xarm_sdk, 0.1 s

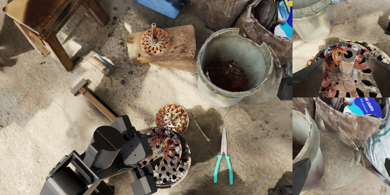R 351 -317 283, 76 -2 -65, -3 -100 0, 86. L 137 116 352, 30 -69 -66, -92 -40 0, 52. Camera 75 86 980, 30 8 -95, 2 -100 -8
right.set_servo_cartesian([350.7, -317.4, 283.2, -179.9, -49.1, -1.5])
right.set_gripper_position(849)
left.set_servo_cartesian([137.5, 115.8, 352.4, -179.9, -49.1, -66.4])
left.set_gripper_position(513)

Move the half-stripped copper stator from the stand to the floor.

right.set_servo_cartesian([350.7, -317.4, 283.3, -179.9, -49.2, -1.5])
right.set_gripper_position(850)
left.set_servo_cartesian([139.9, 109.3, 342.2, -179.8, -49.1, -66.4])
left.set_gripper_position(472)
